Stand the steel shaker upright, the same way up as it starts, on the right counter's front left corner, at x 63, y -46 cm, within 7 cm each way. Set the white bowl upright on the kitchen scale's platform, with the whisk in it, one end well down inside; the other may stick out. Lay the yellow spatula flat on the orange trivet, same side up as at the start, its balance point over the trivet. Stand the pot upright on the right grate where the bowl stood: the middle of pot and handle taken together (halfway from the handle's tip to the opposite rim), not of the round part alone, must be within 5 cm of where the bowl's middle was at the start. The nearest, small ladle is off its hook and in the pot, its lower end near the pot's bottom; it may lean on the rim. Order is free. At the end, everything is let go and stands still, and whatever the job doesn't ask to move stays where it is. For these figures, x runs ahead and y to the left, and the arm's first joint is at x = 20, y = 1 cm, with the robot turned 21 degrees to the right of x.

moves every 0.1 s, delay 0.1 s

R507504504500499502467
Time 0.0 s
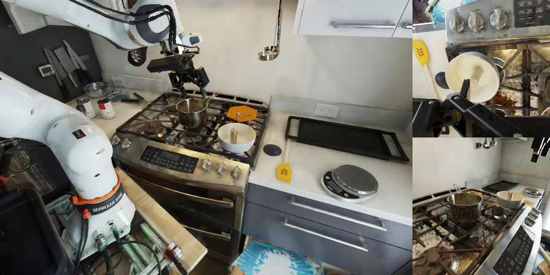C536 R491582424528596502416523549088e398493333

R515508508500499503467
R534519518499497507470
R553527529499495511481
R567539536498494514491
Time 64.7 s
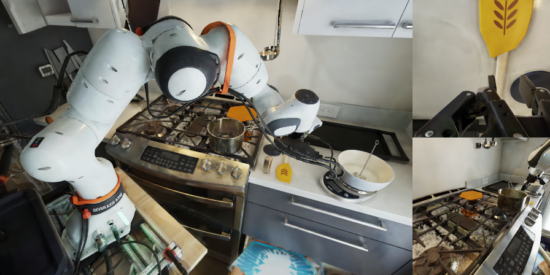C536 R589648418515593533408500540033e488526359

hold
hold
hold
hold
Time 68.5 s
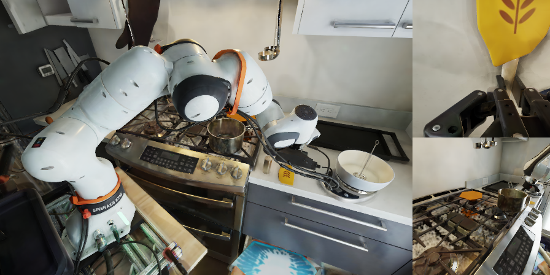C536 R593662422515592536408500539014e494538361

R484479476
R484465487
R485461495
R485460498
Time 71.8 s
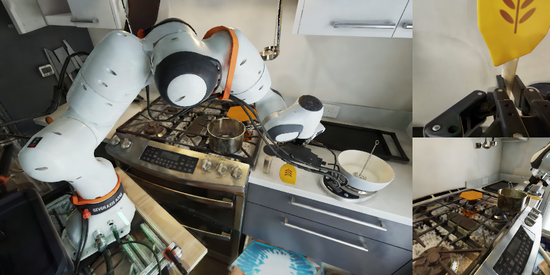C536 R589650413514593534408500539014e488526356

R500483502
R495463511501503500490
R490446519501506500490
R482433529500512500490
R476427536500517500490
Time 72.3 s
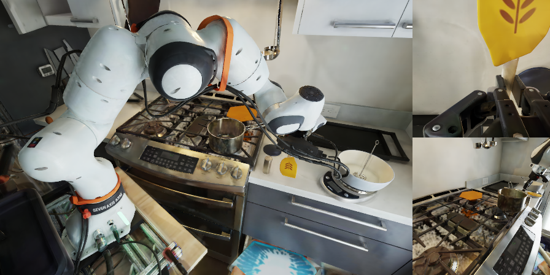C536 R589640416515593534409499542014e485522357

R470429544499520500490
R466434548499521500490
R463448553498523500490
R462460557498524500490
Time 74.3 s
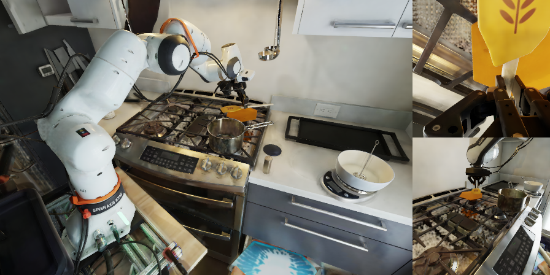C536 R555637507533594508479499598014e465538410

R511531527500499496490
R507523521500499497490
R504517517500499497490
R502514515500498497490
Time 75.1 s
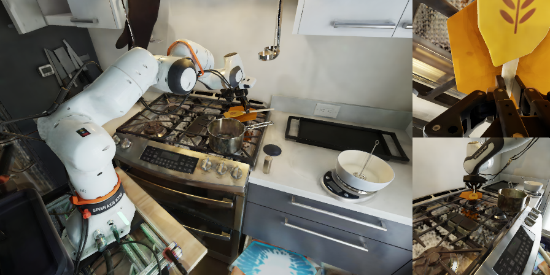C536 R559647512534594508479499598014e468554414

R499507511499498498490
R499507510
R499507510
R499507510
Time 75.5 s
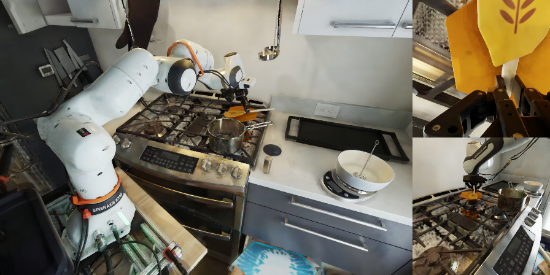C536 R559647512534594508479499598014e468554414

R499508510
R499508510
R499508510
R499508510
R499508510
R499506510500498497490
R500501510
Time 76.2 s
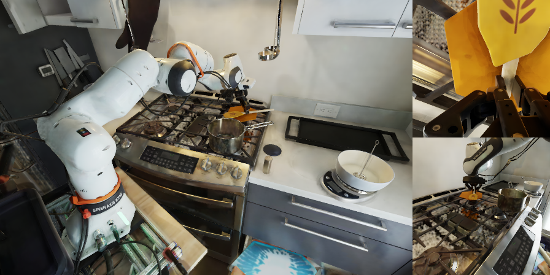C536 R559648512534594507479500598014e468556415

R502496508
R502496507
R503496506
R503496505
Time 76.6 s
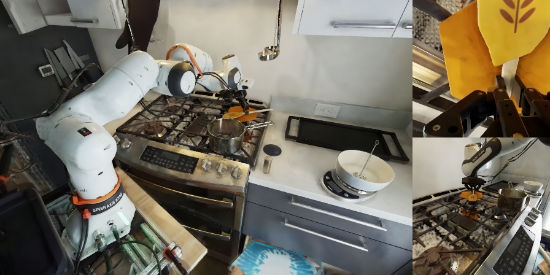C536 R558650513536593507478502597014e467557416

R502496505
R502496505
R502496505
R502496505
R502496504
R502496504
R502496504502500500519
R502496504502500500519
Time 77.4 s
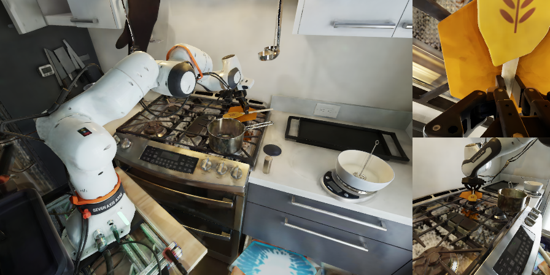C536 R559650513536593507478501597014e467558416

R502496504502500500519
R502496504501500500510
R502496503
R502497502
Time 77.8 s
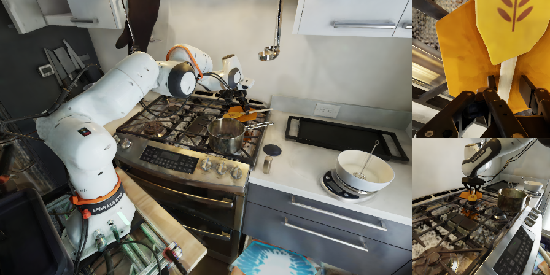C536 R559649514536593507478501598033e467558416

R501498501
R501498500
R501498500
R501497500
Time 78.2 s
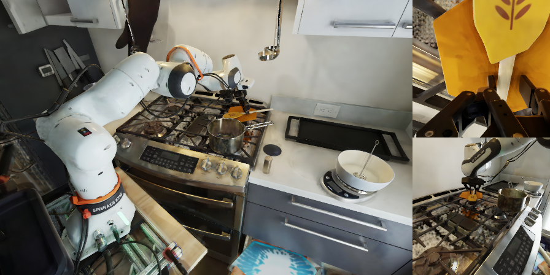C536 R559649514536593508478500598033e467559416

R500497500
R497489499
R493481498
R480461495499496503540
R468442491497493506540
R452427485494485513540
R440418480491479519540
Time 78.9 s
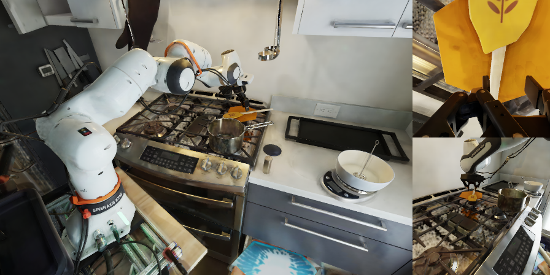C536 R557641516535593509475500597051e466553415

R436415475489475522532
R438415471489473523523
R449417465493473519514
R460418461496474515500
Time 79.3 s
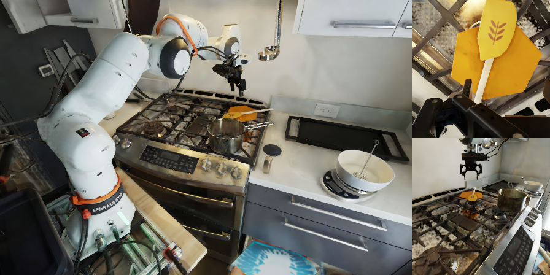C536 R541617512514599505454503589086e464537410

R477425458504478505500
R485445461506484500500
R489445454513486493500
R496444447517487488500
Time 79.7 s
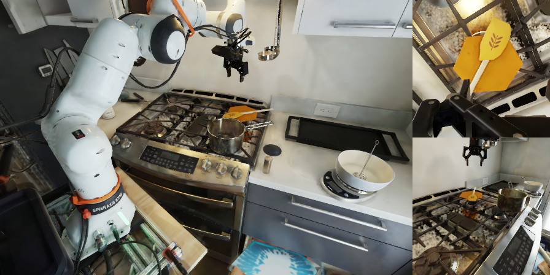C536 R538595505507599510437496578088e462522401

R501438437520487485500
R505432428520488484500
R506431426519488484500
R506434433520488482500
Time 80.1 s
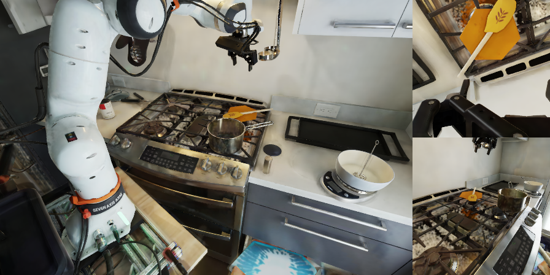C536 R546576494517593534428488568088e454504385

R506438442522487480500
R507443451524486478500
R500463462517490482500
R502466465516491481500
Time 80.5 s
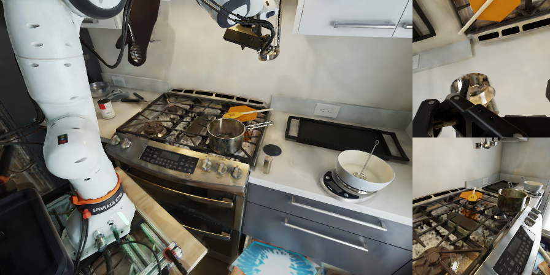C536 R553554480525577559418484555088e444494371

R498478475511493485500
R503469474515492483500
R502475477511494486500
R510462471516492482500
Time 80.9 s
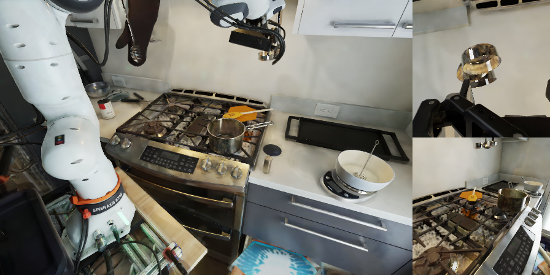C536 R556544475529560574412486545088e439492367

R516450467520490480500
R520438464525487477500
R522435464525487477500
R521438468524488478500
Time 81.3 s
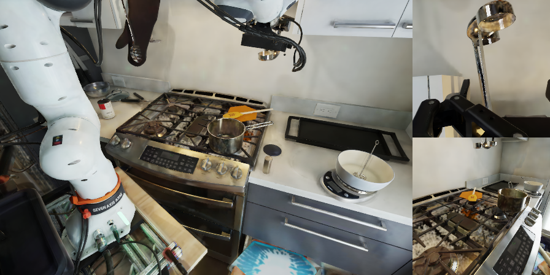C536 R563529468530535589406493534088e438491364

R514455479517491483500
R509471488511493487500
R504489497505496492500
R501498502502497496500
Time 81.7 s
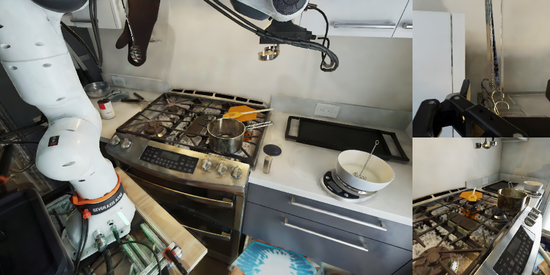C536 R568514460526513596403502526088e439491361

R499503502
R498504501
R498504499
R498505499
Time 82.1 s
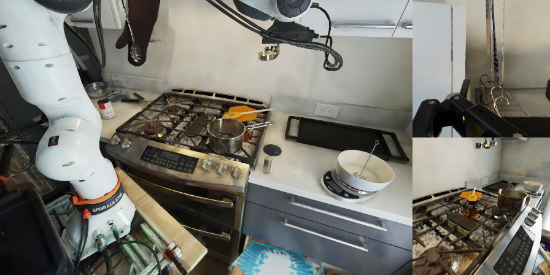C536 R569513461524510597403504524088e441492362

R498505499
R498505499
R498505499
R498505499
R498505498
R497504498
R497504499
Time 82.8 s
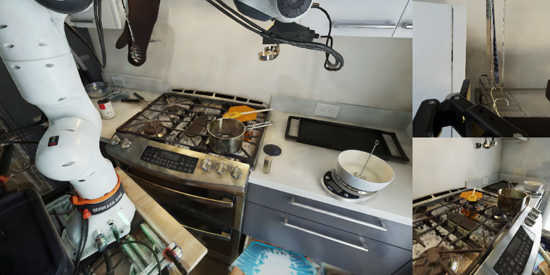C536 R569513461524510597403505524088e441492362

R497503499
R497503499
R497503499
R497503499
R497503499
R497503499
R497503499
R497503499
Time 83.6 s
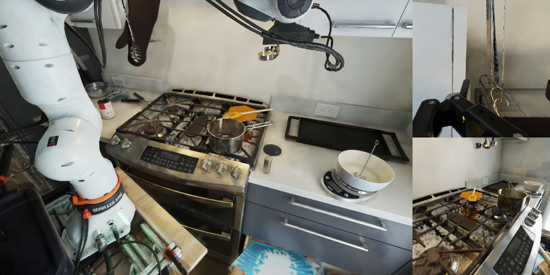C536 R569513461524510597403505523088e441492362

R497502499
R497500499
R498499499
R498499499
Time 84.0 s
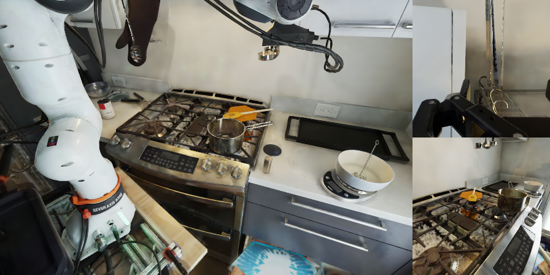C536 R569514461524510597403505523088e441492362

R498499499
R499499505500501500460
R499500512500502500460
R502502528500504500460
R506503543500507500460
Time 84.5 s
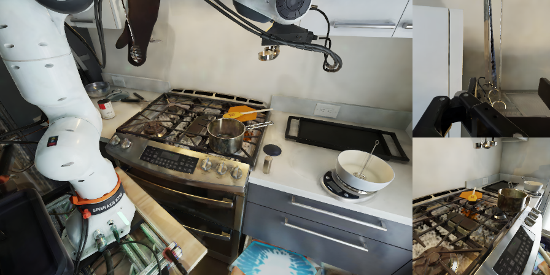C536 R568514462523510597403505523074e441492362

R511505554500507500468
R516504561500507500478
R521502554500505500488
R525501545501504499500
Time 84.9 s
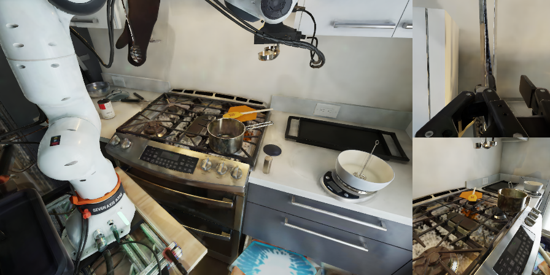C536 R567517476528512595404505527033e443493366

R525499533501504500500
R523498524501503500500
R518496517501503500500
R514495512
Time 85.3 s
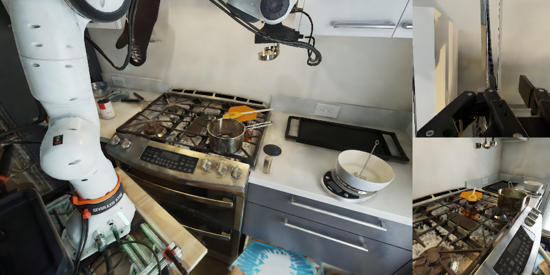C536 R571518484528511595404505528032e449496370

R511495509
R509495507
R508496507
R507497507
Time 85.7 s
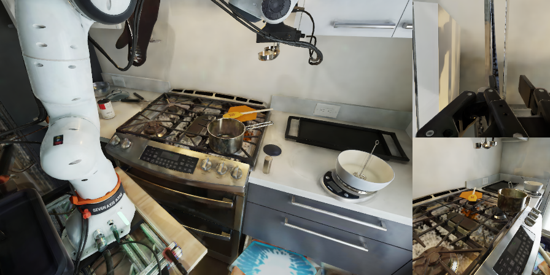C536 R572517486529511595404505529032e450497371

R506499505
R506499504
R505499503
R505499503
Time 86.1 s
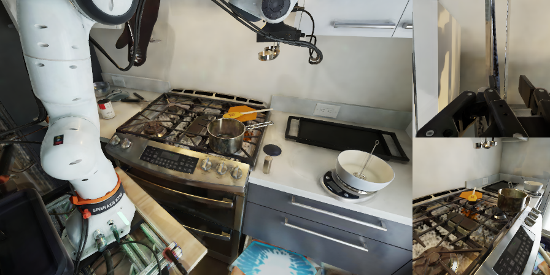C536 R573517486529511595404506529032e451497371

R505499503
R505499503
R505499503
R504499503
R503499503
R502499501
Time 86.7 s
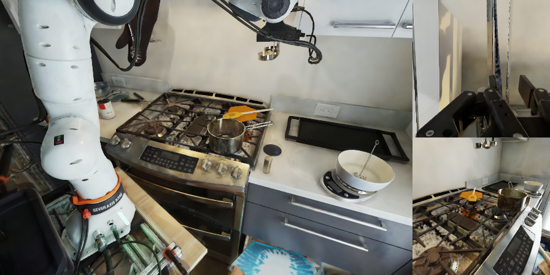C536 R573517487531511595405505530032e451497372

hold
hold
R501500499500500500468
R500501499500500500468
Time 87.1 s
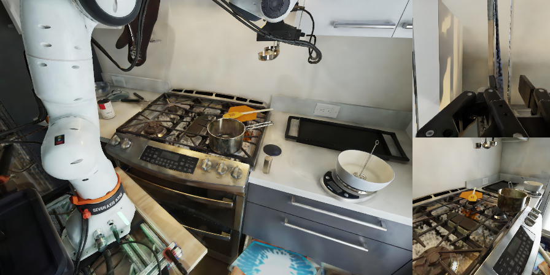C536 R574517487531510595405505530030e452498372

R500501499500500500472
R500501499500500500482
R499500499500500500492
hold
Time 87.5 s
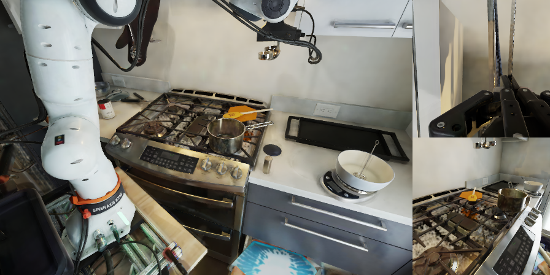C536 R574517487531511595405505531003e452498372

hold
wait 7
R495499500501498504498
R491498502503496508498
R482496504505492516498
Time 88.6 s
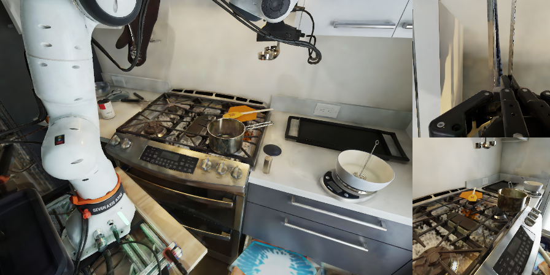C536 R574517487531511595405503531003e452498372

R475495506508489522498
R471493505508486527498
R469492503507485529498
R470491500506485530498
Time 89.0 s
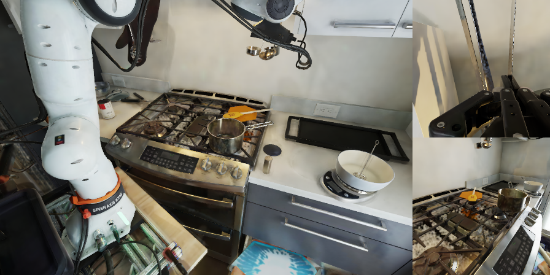C536 R568515490520507598404480521003e452498372

R471489498505486530498
R473486496504486530498
R474483495503485530498
R477480495502487526498
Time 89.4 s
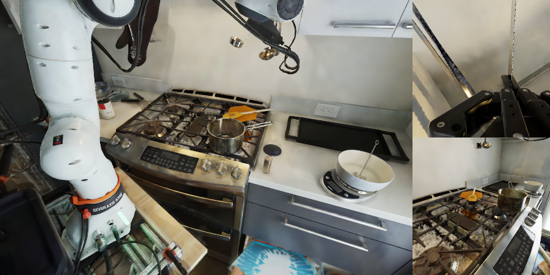C536 R561512491505504600413450507003e453498371

R481478495501488523498
R480479498500491517498
R477480501500493512498
R477485503499495507498
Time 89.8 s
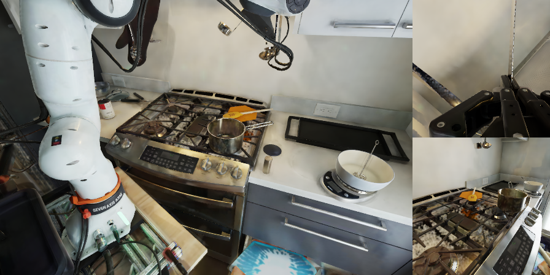C536 R555505490495501600426433497003e453498370

R475489505499496504498
R479493503498497502498
R484498501498497501498
R489502499498498501498
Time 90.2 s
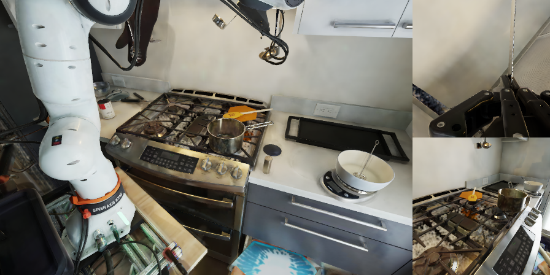C536 R551501492493500600429430495003e451497370

R491504497
R492505497498498501498
R492505497
R492505497
R492504497
R492504497
R492503497
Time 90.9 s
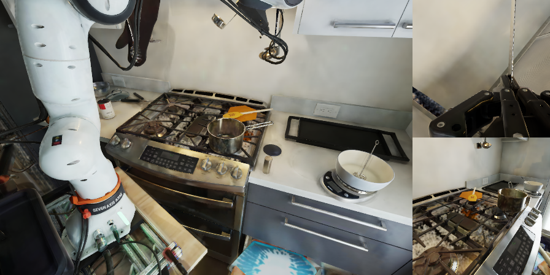C536 R551501492492500600429430495003e451497370

R492503497
R492503497
R493502497
R495501497
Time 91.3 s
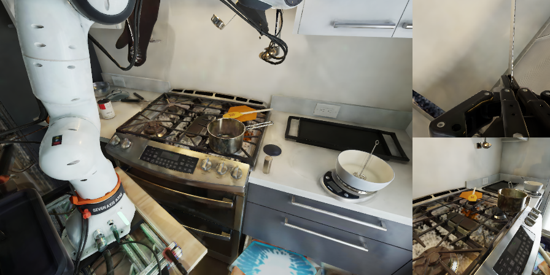C536 R550502493492501600429430495003e451497369

R495501497
R496500497
R497500497
R498500497
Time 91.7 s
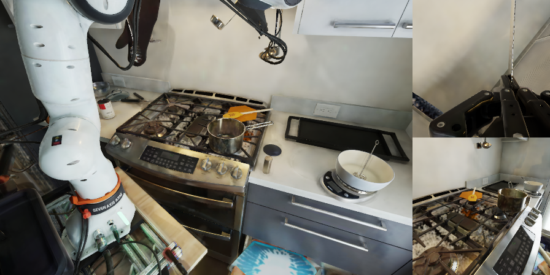C536 R549502492491501600429430495003e451496369

R498500497
R498500497
R498501498
R498501498
R498501499
R499500499
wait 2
R493503494499501499498
R487506490499501498498
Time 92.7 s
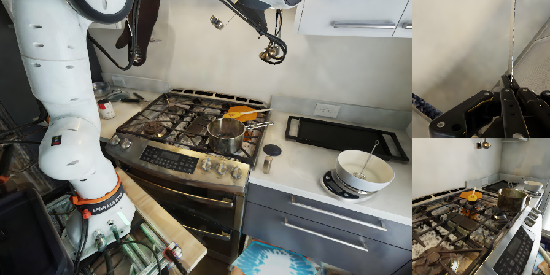C536 R549502492491502600429429495003e450496369

R481520480498503493498
R477532471497505488498
R480547461497506487498
R483557454498507488498
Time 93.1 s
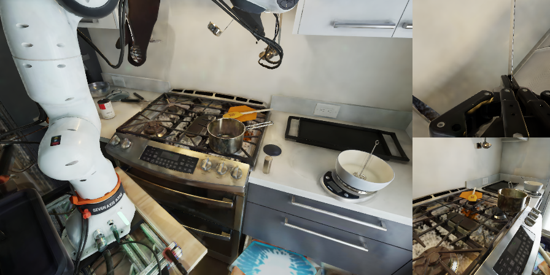C536 R545508488492505600426433498003e445494366

R489564448498509485498
R492567446498511482498
R493568445498511480498
R494567446498512480498
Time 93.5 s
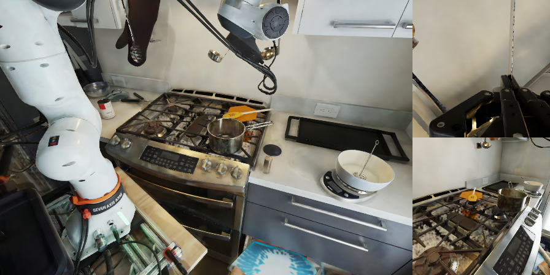C536 R541528474499511599417444505003e437491362

R495567447497511480498
R496566447497511481498
R497566449497511481498
R499566450497511480498
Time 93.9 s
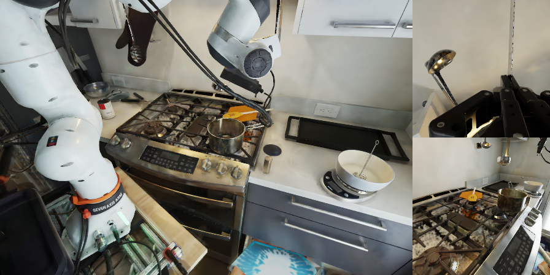C536 R540548460508514599410458513003e432489359

R500568453497511480498
R501569455497511480498
R502571462498509485498
R504575468499506490498
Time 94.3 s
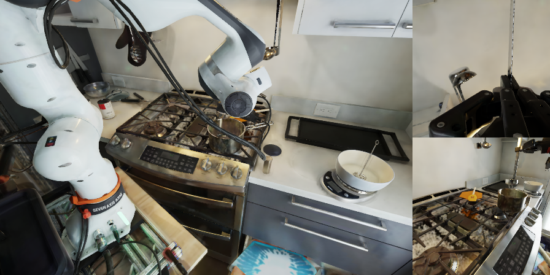C536 R537572444520516597406476524003e433489358

R507570481501503494498
R511566490502502495498
R514551497502502496498
R515538501502502496498
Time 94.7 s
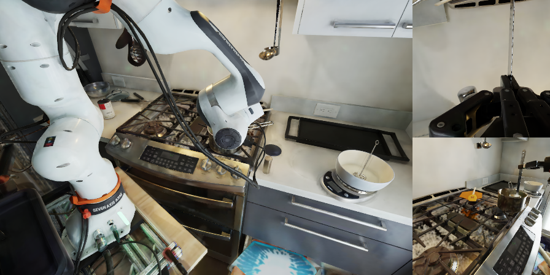C536 R535593437523516596405480526002e442492359

R517523502502502496498
R518514502502502496498
R518509502501503496498
R517509501501503496498
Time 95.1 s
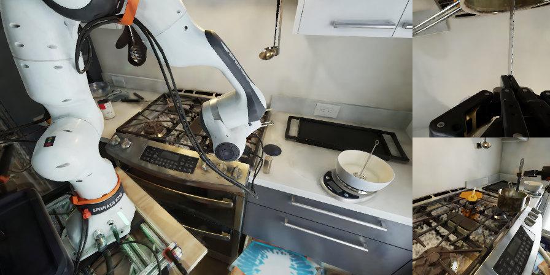C536 R534602438522516596405480525002e449494361

R516509501501503496498
R516510501501502496498
R516508501501502496498
R516506501501502496498
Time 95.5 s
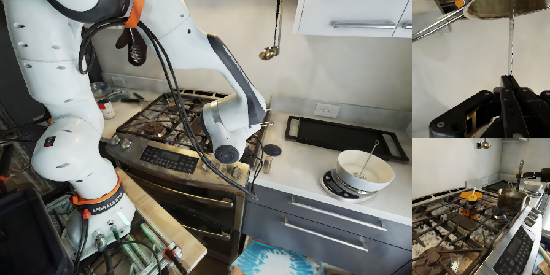C536 R535604438523516596405480525002e451495361

R516503501501503496498
R516502501501503496498
R516501500501503497498
R515501501501502497498
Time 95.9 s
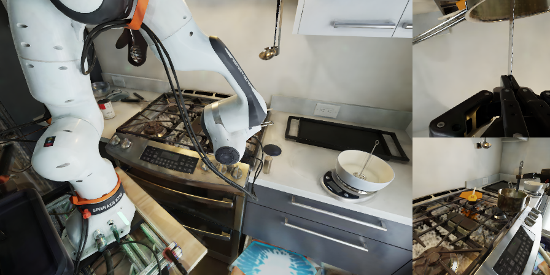C536 R535605438523516596405481526002e452496362

R515501501501502497498
R515501501501502497498
R515501501501502497498
R514502500501502497498
R513502500501502497498
R509503501
